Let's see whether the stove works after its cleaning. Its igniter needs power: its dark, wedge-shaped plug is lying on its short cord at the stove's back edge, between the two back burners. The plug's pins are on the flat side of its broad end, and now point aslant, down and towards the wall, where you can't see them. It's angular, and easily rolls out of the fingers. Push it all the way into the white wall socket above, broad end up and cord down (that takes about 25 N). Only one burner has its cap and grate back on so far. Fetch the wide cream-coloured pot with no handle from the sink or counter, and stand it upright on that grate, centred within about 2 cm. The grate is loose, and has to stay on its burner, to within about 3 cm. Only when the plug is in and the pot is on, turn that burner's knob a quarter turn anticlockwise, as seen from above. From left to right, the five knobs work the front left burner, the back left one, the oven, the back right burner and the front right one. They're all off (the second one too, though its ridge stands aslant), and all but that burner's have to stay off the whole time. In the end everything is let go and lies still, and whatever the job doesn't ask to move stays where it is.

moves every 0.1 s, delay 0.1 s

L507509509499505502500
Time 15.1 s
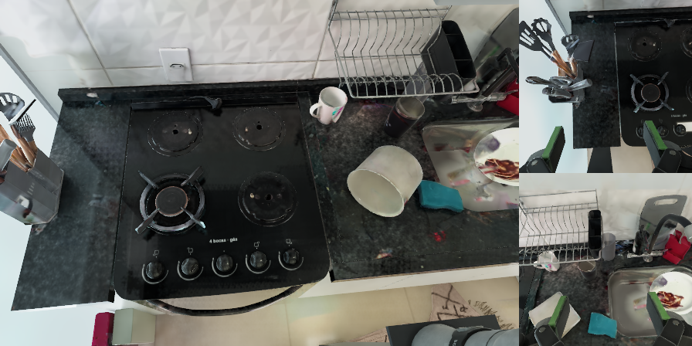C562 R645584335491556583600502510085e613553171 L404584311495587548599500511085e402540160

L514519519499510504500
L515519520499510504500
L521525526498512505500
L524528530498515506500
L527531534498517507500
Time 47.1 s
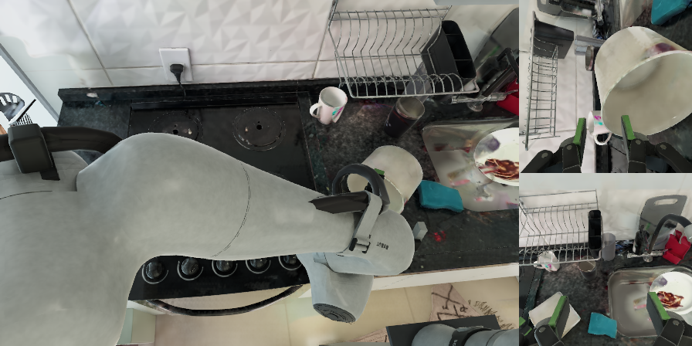C562 R645584335491556583600502510085e613553171 L577660335546528584506594466039e457566268

L512506517
L512504516
L509503512
L508502512502502499491
L508502511502502499491
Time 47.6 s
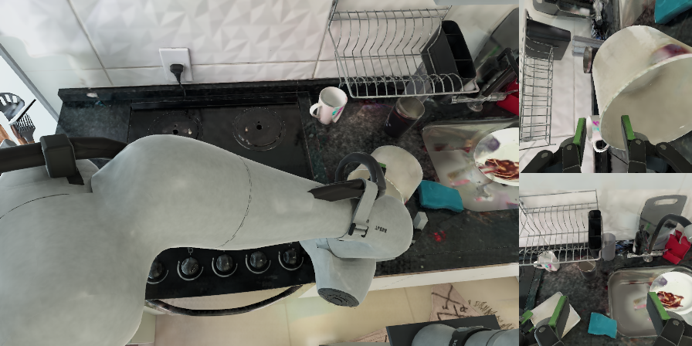C562 R645584335491556583600502510085e613553171 L580662340546528584506594465038e458572270

L508502511502502499494
L508502511502502500500
L508502511502502500500
L507501509502502500500
L505500507502502499500
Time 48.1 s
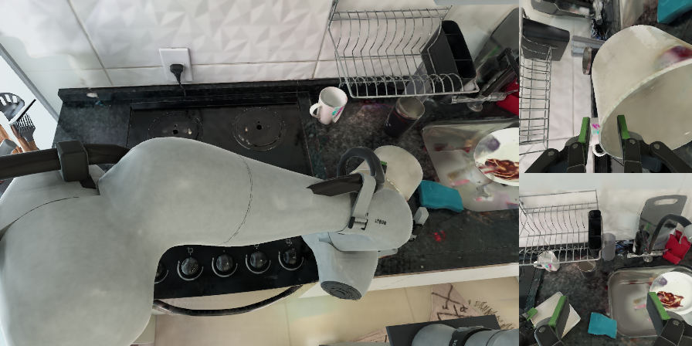C562 R645584335491556583600502510085e613553171 L582663343546528584506594465030e459575271

L504500505502502499500
L503499503502502499469
L503499502502502500469
L503498502502502500473
L502499502502502500481
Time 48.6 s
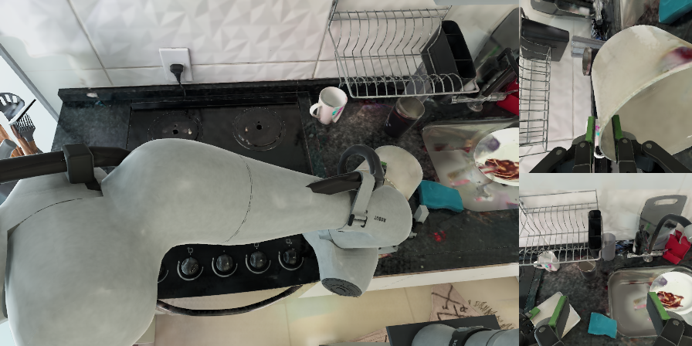C562 R645584335491556583600502510085e613553171 L582663344547528584506594466014e459576271

L501502500501502500490
L499503500501501500491
L498504501501500500491
L498504501500500500491
L497504501
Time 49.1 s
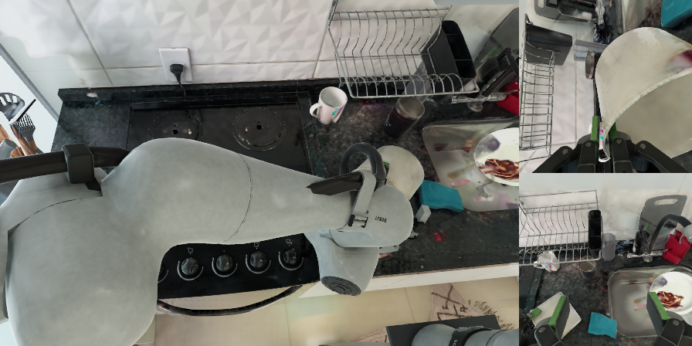C562 R645584335491556583600502510085e613553171 L583662344548527583505594467008e459576271

L497504501
L497504501
L497504502
L497504501
L497504501
L497504501
L497504501
L497504501
L497504501
L497504501
L497504501
L497494501
L497484501
L493470501
L490455500
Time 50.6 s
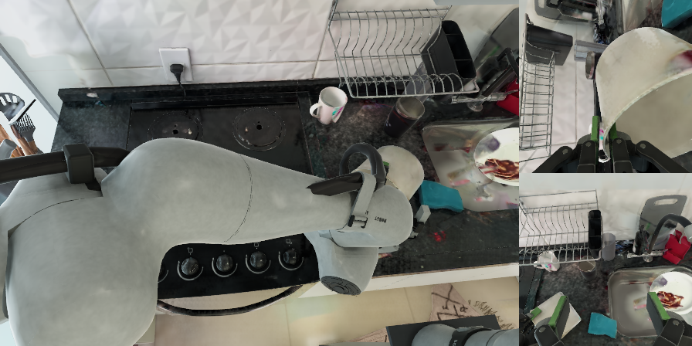C562 R645584335491556583600502510085e613553171 L584662344549527583506594467008e459575271

L479446499499499500492
L470436496499498500492
L461438493493492498492
L454445489487487497492
L448455485483484496492
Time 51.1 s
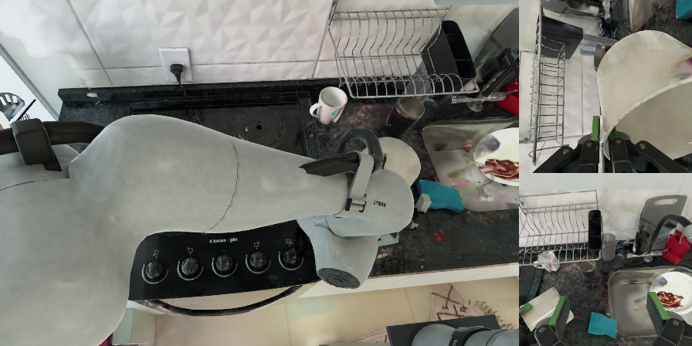C562 R645584335491556583600502510085e613553171 L578653346546530584507593463007e455566271

L444462483482484497492
L455468484487488498492
L453470484487488498492
L451472484486487498492
L459473485488489498492
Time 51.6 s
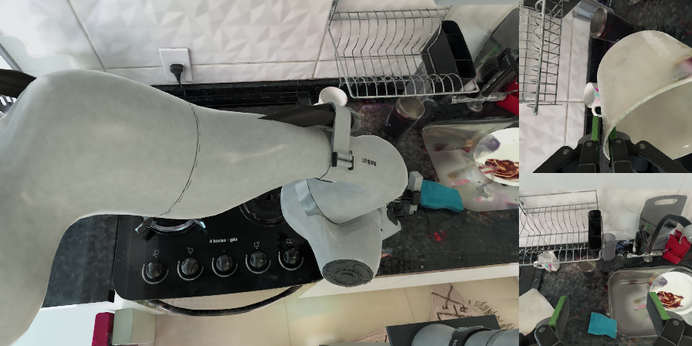C562 R645584335491556583600502510085e613553171 L563649344532546583519583447007e447553271

L455471485488489498492
L452471485487488497492
L458472485489490498492
L454472485488489498492
L451473485487488498492
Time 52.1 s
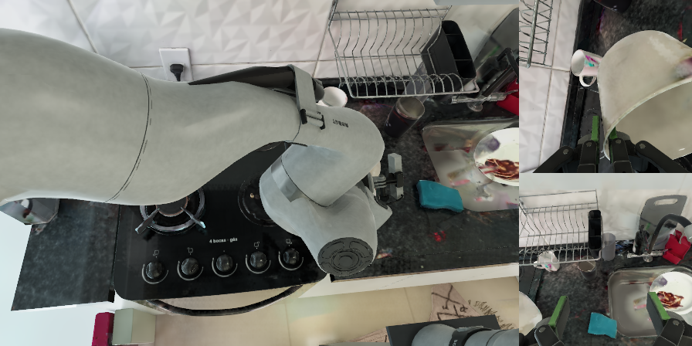C562 R645584335491556583600502510085e613553171 L549648342521560578530572437007e439545270

L457475485489490498492
L456475486488488498492
L454476485487485497492e473466477
L452478485484483497492e473466476
L450478485484482496492
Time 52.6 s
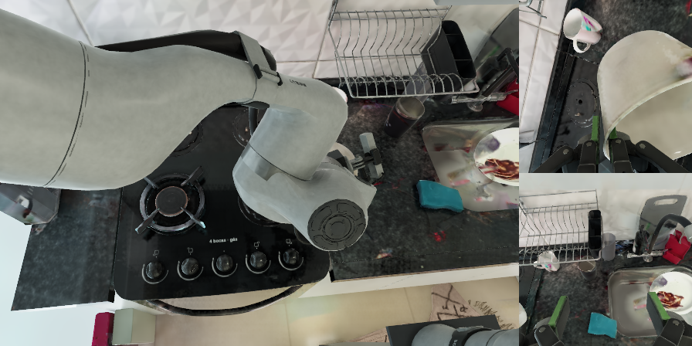C562 R645584335491556583600502510085e613553171 L534648341509573568544558432007e432538269

L448478487484482496492
L446479488484482496492
L446481487484482496492
L447483486484482496492
L448484485484482496492
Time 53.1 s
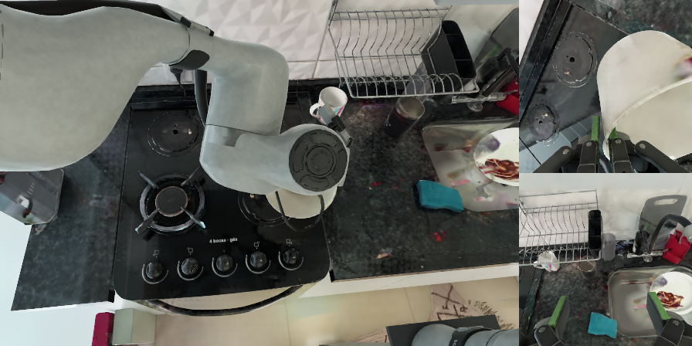C562 R645584335491556583600502510085e613553171 L516647340498586551564540434007e424532266

L448485484483482496492
L449485483483482496492
L449485483483482496492
L450486482484482497492
L450487481484482498492
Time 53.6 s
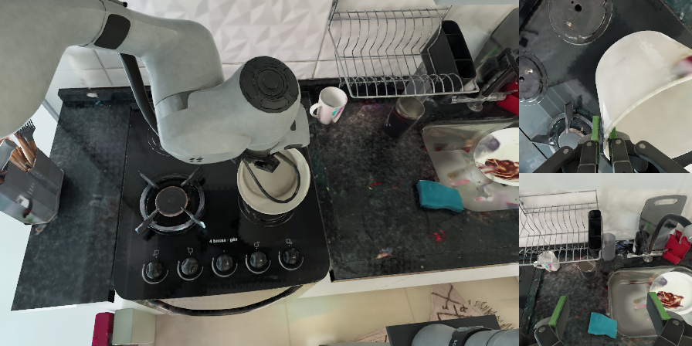C562 R645584335491556583600502510085e613553171 L498648339493596528582521446007e415528264

L449487480485483498492
L449488478485484497492
L457487479489488498492
L456488478489488498492
L455488477489488498492
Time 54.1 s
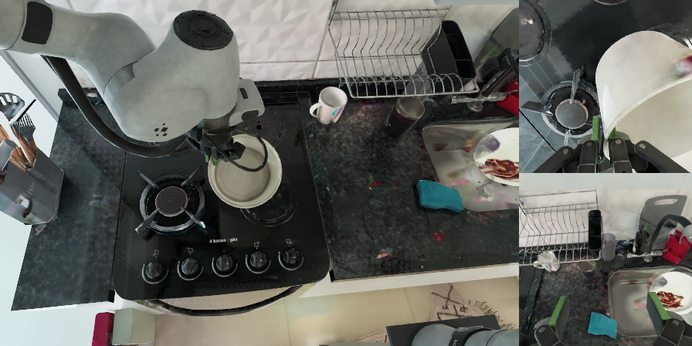C562 R645584335491556583600502510085e613553171 L481649338495600507593507464007e408525262

L460488476490489498492
L457488476489489497492
L455489475488488497492
L460489476489489497492
L459489476489489497492
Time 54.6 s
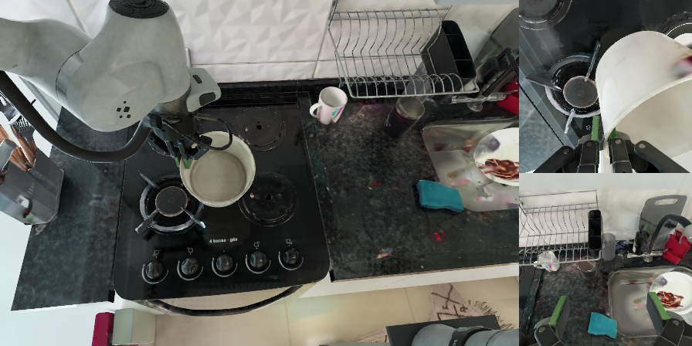C562 R645584335491556583600502510085e613553171 L465649335501600493598497481007e403522258

L459490475488488496492
L464490476489490497492
L461491476489489496492
L463492477488488496492
L467492477489489496492
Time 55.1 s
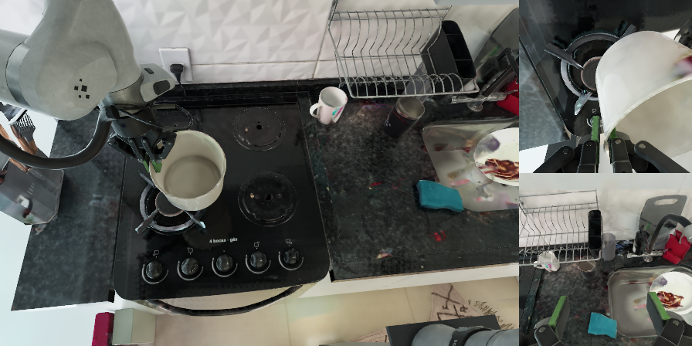C562 R645584335491556583600502510085e613553171 L450650332509598480600491499007e399521255

L472494479491493497492
L479496480494496497492
L485496481495498498492
L492494481496500498492
L495495483497501499492
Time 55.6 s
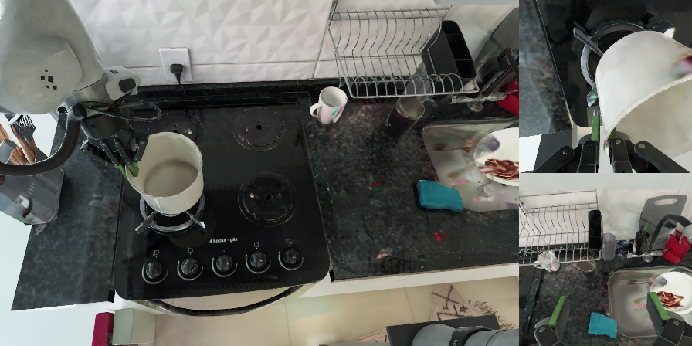C562 R645584335491556583600502510085e613553171 L438652330514595474599488511007e396520255

L498495484498502499492
L498497484
L497498485
L496499487
L496500488
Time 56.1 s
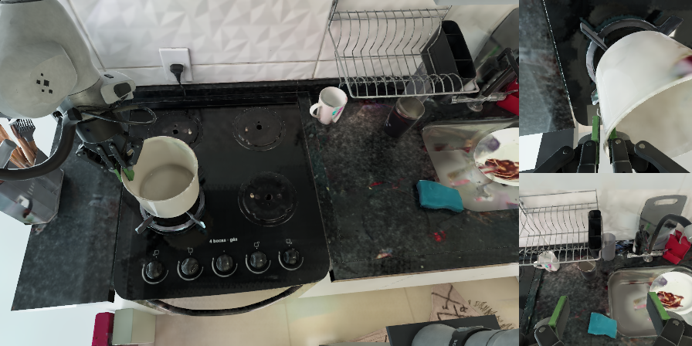C562 R645584335491556583600502510085e613553171 L436654329514595472599489511007e396520255

L498499490
L500498491
L502497492
L503496492
L504496492
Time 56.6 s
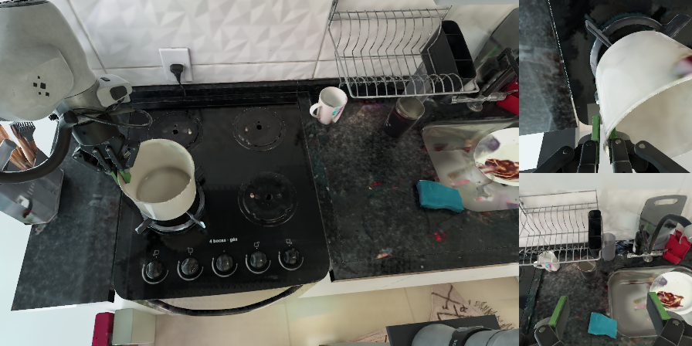C562 R645584335491556583600502510085e613553171 L434655328514595472599489511007e395520255

L504495493
L504495494
L502494495
L500495497
L499497499
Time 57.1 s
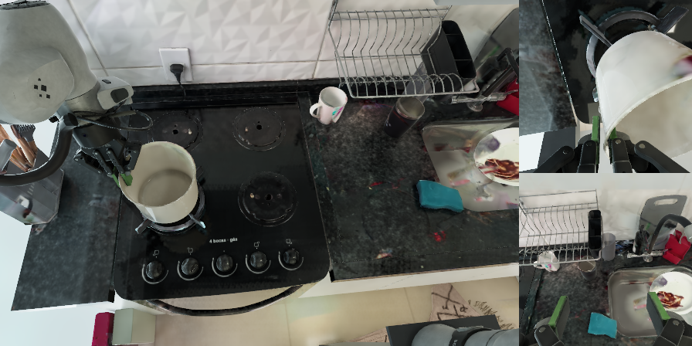C562 R645584335491556583600502510085e613553171 L435654326515595471599487509007e396520254

hold
hold
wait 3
L501503503498500498492
L501504505497500497492
L501506507497500497492
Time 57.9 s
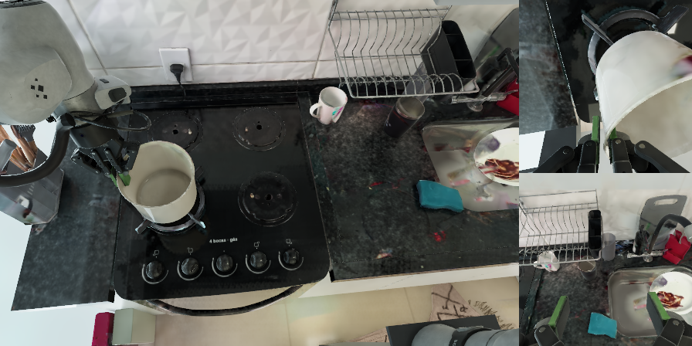C562 R645584335491556583600502510085e613553171 L435654326514595472599488509007e396519253

L502508508496500497492
L503510509497500497492
L503511508497500498492
L501510508
L500510508
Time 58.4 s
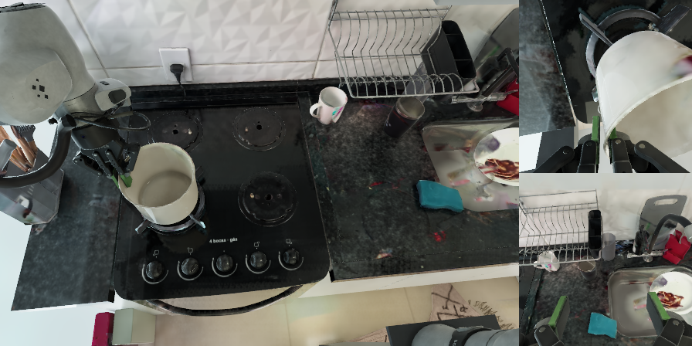C562 R645584335491556583600502510085e613553171 L435656326517594470598486510007e395521255

L499511508
L499510508
L499511508
L498512508
L498511508
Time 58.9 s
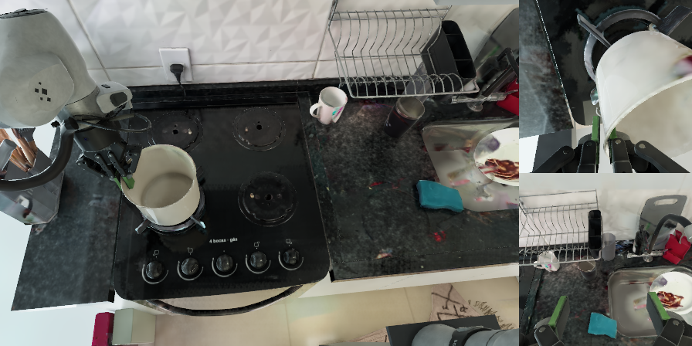C562 R645584335491556583600502510085e613553171 L436658326519593469598484511007e393522257

L498512507
L498513507
L498512507
L498513507
L499515506
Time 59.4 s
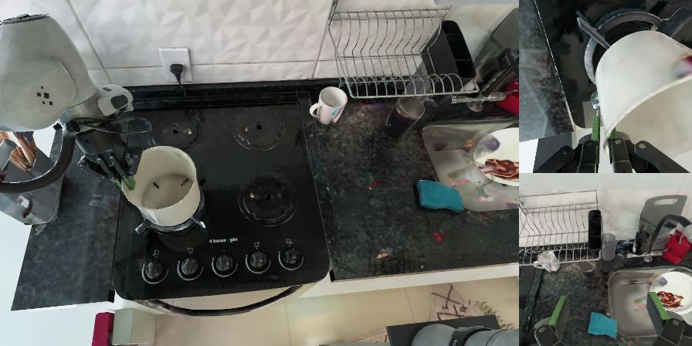C562 R645584335491556583600502510085e613553171 L435660326519593469598484511007e393523259

L499515506
L500500500500500500492
hold
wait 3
L499500500500500500514
L499499500500500500512
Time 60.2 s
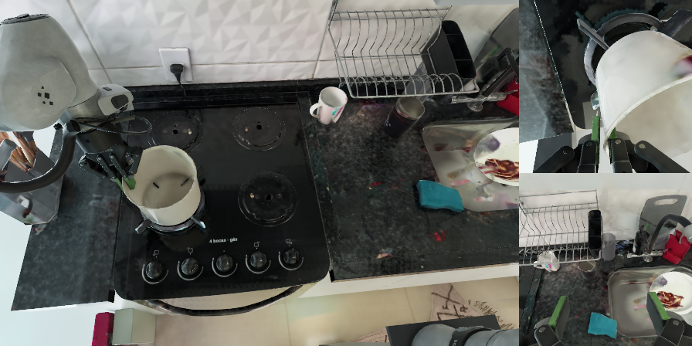C562 R645584335491556583600502510085e613553171 L436660327519593470598484511007e393522259

L498494502500500500527
L496489503500500501518
L494479506499500501516
L493469507498501501510
L498465496498496501500
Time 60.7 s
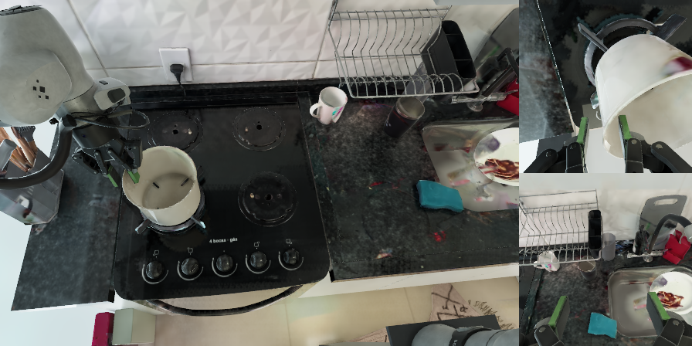C562 R645584335491556583600502510085e613553171 L435656329519594472598483511034e394521256

L504465484499490502500
L511473468500485503500
L514481455501482505500
L511489452500483506500
L509493451501481507500
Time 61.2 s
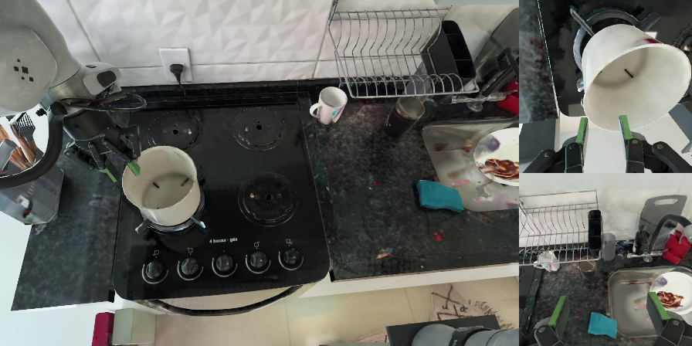C562 R645584335491556583600502510085e613553171 L440645324525594475595481524035e401516244

L510494452503480507500
L509495458503481507500
L510495457504480508505
L511494457504479508505
L511495460504481507500
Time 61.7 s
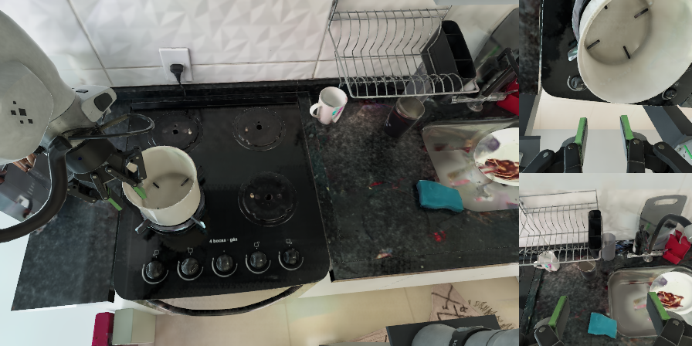C562 R645584335491556583600502510085e613553171 L446641309526595482588484544039e412514221

L511496458504479507500
L512497457504477507500
L508499464503481506500
L506506466504480507500
L504512468503477508500
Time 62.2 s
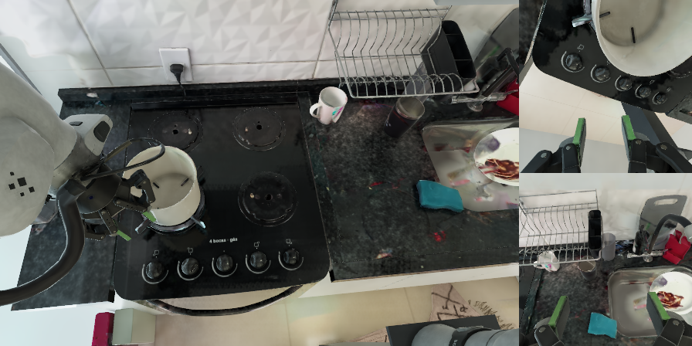C562 R645584335491556583600502510085e613553171 L453639296525596491576485563040e418519198

L502522471502475510507
L500530475501474513507e511518470
L496539483500474514508e517510490
L493545489500474514500
L491550494499474514507
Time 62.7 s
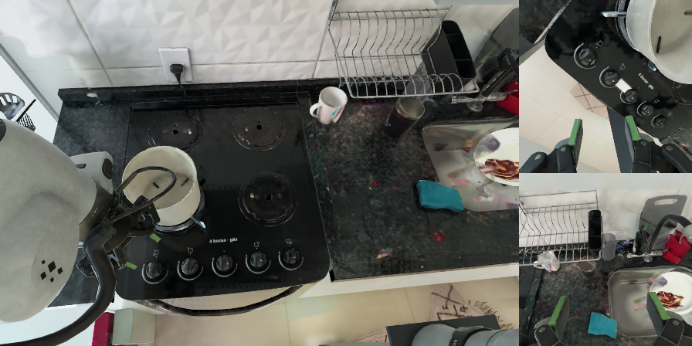C562 R645584335491556583600502510085e613553171 L453647287515599500557492582049e422525185

L492552496498474513500
L498541496497481508500
L502541496496481507500
L506541496496480506500
L511532496496484504500
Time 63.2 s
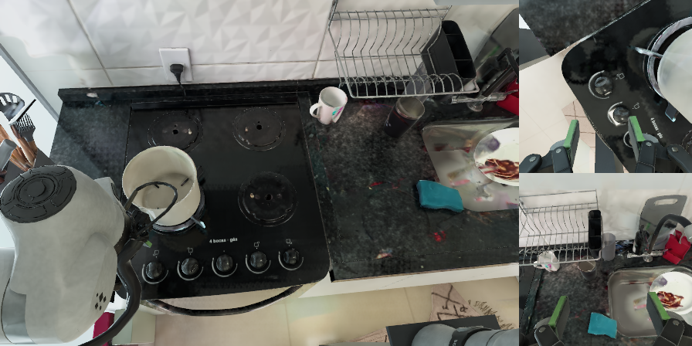C562 R645584335491556583600502510085e613553171 L446663287497600503533498594055e432526192

L513530497497486500500e512492546
L515526498498488497500e508492544
L514526498498489496500
L516519497498492496500
L518515498498493495500
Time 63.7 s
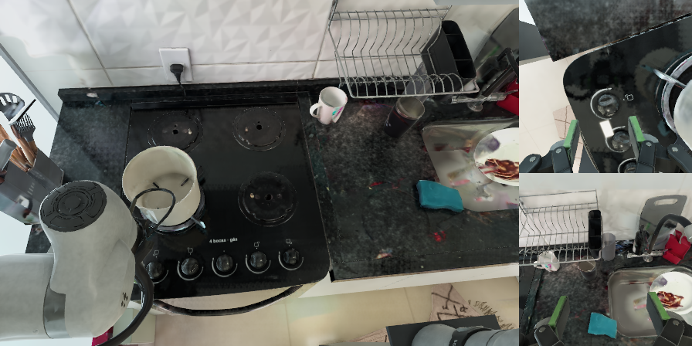C562 R645584335491556583600502510085e613553171 L443674287492600501517500599055e440527204

L520512498499494494500
L520511498499495493500
L519510498499496493500
L519508499499497493500e498496519
L519507499499497493500e499497516
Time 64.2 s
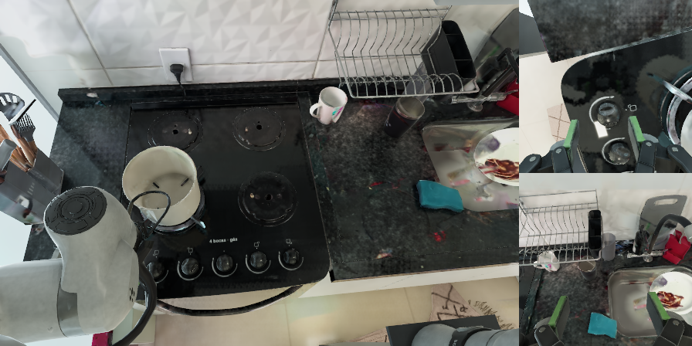C562 R645584335491556583600502510085e613553171 L442679287493600500509500600055e444528211

L520507500500498493500
L519506501500498494500
L519503501500499495500
L519500502500500496500
L519498502501501497500
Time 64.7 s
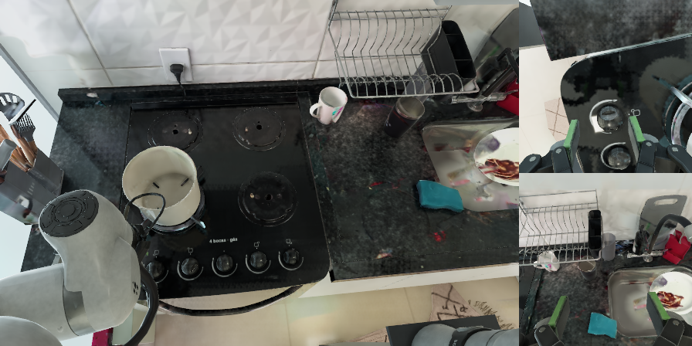C562 R645584335491556583600502510085e613553171 L442683286497600499505501600055e446529214

L519497502501501497500
L519497501501501497500
L519497501500501497500
L517497500500501497500
L512498499
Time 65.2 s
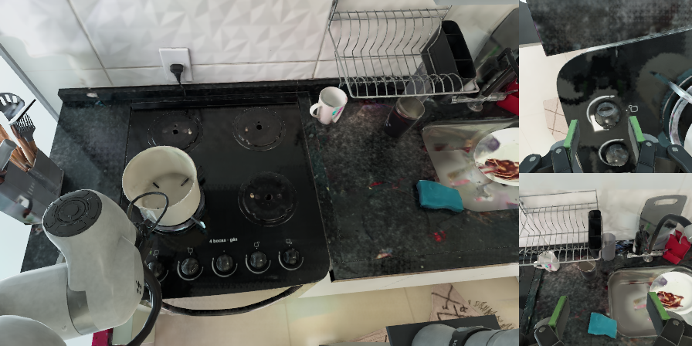C562 R645584335491556583600502510085e613553171 L444682287498600500506500600055e446529215

L507499498
L503499497
L501499498
hold
L498500499
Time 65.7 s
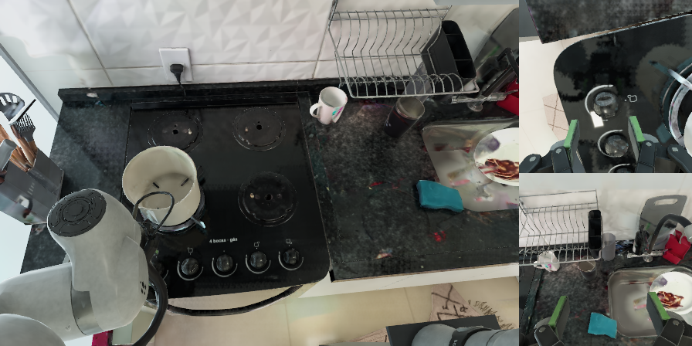C562 R645584335491556583600502510085e613553171 L447682287500600500506500600055e445528215

L496500499
L496501499
L496501499
L497500499
L498500500
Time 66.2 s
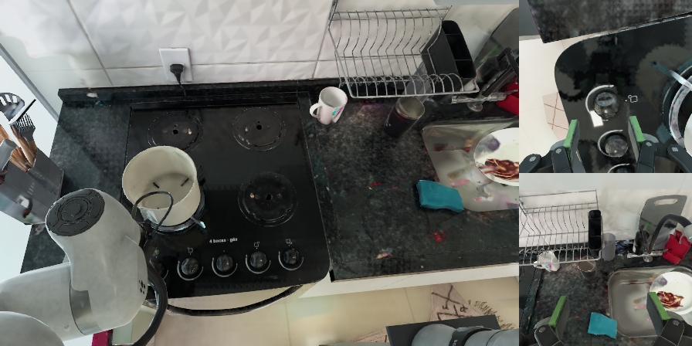C562 R645584335491556583600502510085e613553171 L447682287500600500505500600055e444528216

hold
hold
hold
L500503501500500500506
L500506501500500500506
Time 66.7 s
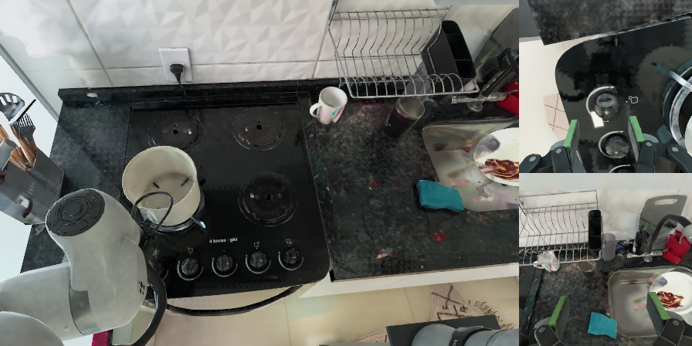C562 R645584335491556583600502510085e613553171 L447682287500600500506500600056e444528216

L500509501
L501510503
L503511505
L504509506
L504510507
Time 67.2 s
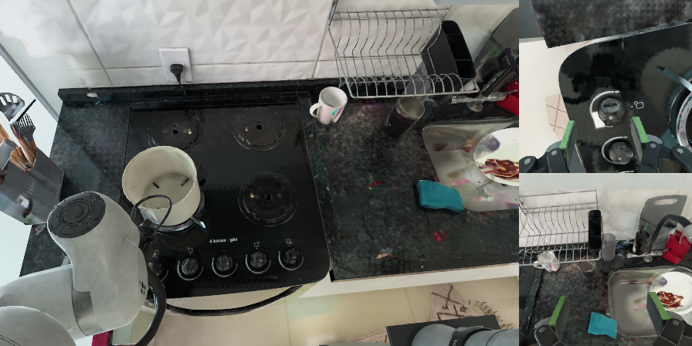C562 R645584335491556583600502510085e613553171 L446684285499600498505502600062e446528217

L503511508
L503512508
L503512508
L503512507
L503513506
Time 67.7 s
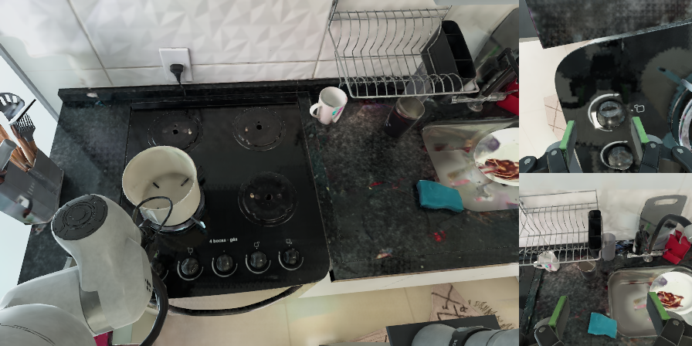C562 R645584335491556583600502510085e613553171 L446687286500600499505501600062e448531218

L504514506e523521494
L504512506e521519494
L504513505
L504515504
L505516503
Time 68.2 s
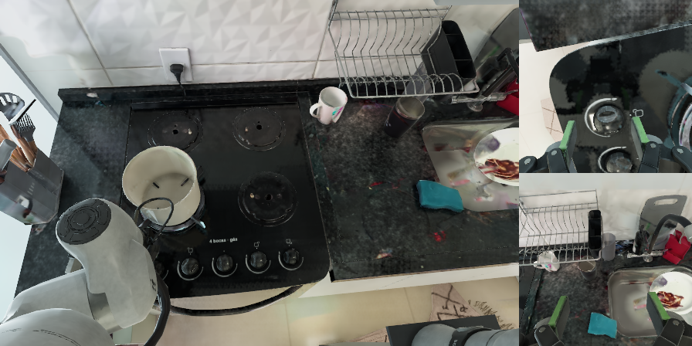C562 R645584335491556583600502510085e613553171 L445689286499600501505499600062e452533218

L505514503
L505512503
L506509503
L506508502
L506508501
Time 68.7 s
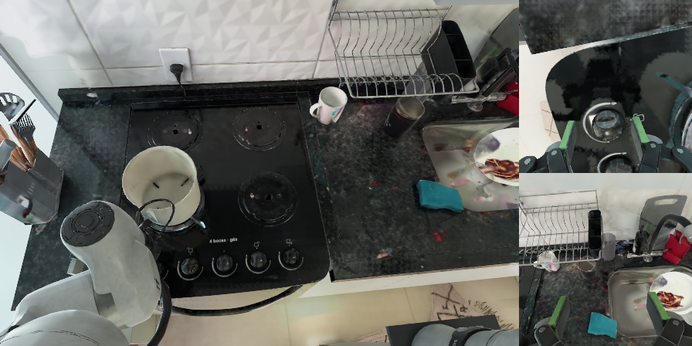C562 R645584335491556583600502510085e613553171 L445691287498600501505499600062e454536218

L506507501
L504507502
L502505502
L501503502
hold
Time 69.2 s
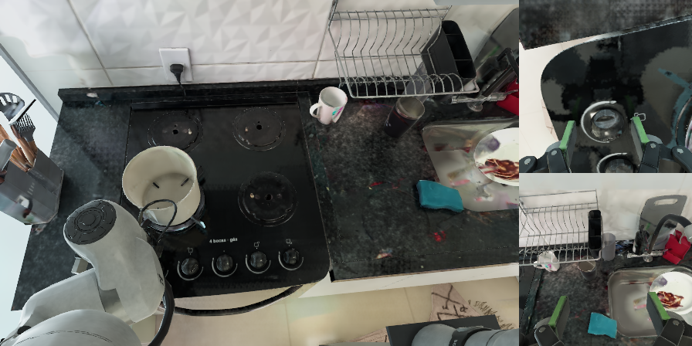C562 R645584335491556583600502510085e613553171 L447693287500600500506500600062e456538217

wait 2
L500498498
L500498498
L500498498
L500498498
L500498498
L500498498
L500498498
L500498498
L500498499
hold
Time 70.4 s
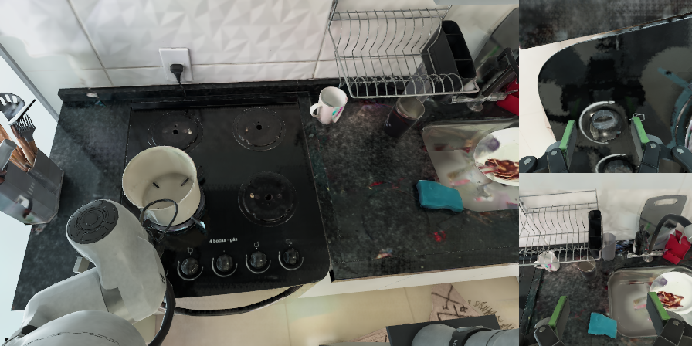C562 R645584335491556583600502510085e613553171 L447693287500600500506500600062e457539217

hold
hold
L498499501
L499499502
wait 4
L500500501500501501460
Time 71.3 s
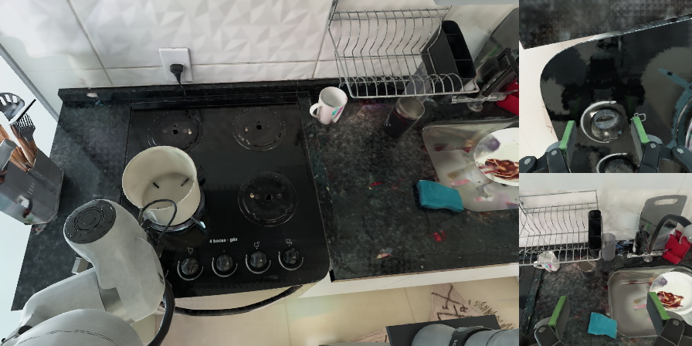C562 R645584335491556583600502510085e613553171 L447693287500600500506500600062e457538217

L500500501500501501460
L500500501500501501460
L500500501501500500460
L500501497500500500460
L500501497499500500460
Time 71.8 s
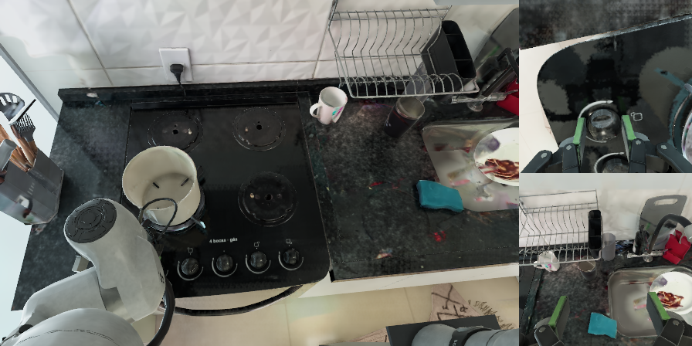C562 R645584335491556583600502510085e613553171 L447693288500600501506499600040e457538218

L500501497499500500460
L500501497
L500501497
L500501497
L500501497
L500501497
L500501497
L500501497
L500501497
L500501497
L500501497
L500501497
L500501497
L500501497499491500490
L500501497499482500490
L500501497500466500490
L500501497500454500490
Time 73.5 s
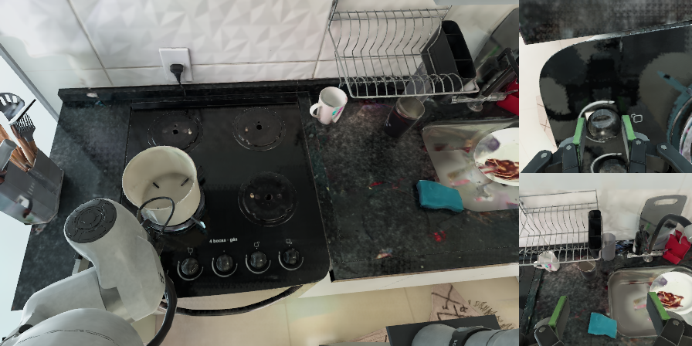C562 R645584335491556583600502510085e613553171 L447693288500600500496500600040e457538217

L500501497500444500490
L500501498500438500490e506507489
L499501498500434500490e507508488
L499501498500433500490
L499501498500435500490
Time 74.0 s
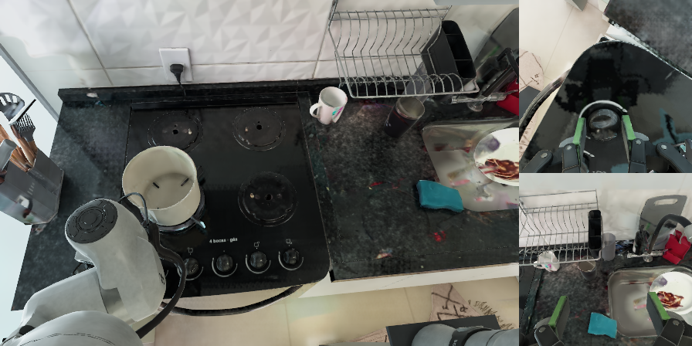C562 R645584335491556583600502510085e613553171 L447693287500600500431500572040e457538217

L499501499500438500490
L499501499500449500490
L498501499500459500490e508510487
L498501499500474500490e507510487
L498501499500485500490
